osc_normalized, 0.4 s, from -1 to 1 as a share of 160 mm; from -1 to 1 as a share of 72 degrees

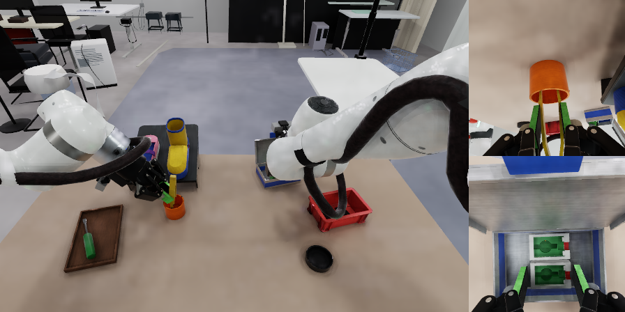R 618 -150 26, 35 10 -93, 27 -96 0, 62. L 483 188 76, 0 -60 -80, 100 -1 1, 29. Camera -19 15 599, 79 -1 -61, -1 -100 1

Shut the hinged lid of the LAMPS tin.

[0.016, 0.004, 0.216, 0.000, 0.000, 0.000, -0.41, 0.002, 0.002, 0.191, -0.001, -0.003, 0.000, 0.35]
